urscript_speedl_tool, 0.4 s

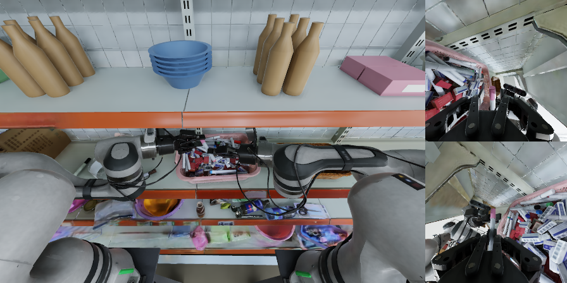R -8 461 400, -94 20 26, 30 84 45, 13. L -49 449 448, 92 20 34, 26 -95 -15, 46. Camera 622, 0 71 70, 100 1 0

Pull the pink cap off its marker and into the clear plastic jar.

speedl(in_tool([-0.001, 0.001, 0.000, 0.00, 0.00, 0.00]), a=5) # right
rq_move(255) # right
speedl(in_tool([0.000, 0.001, 0.000, 0.00, 0.00, 0.00]), a=5) # left
rq_move(123) # left
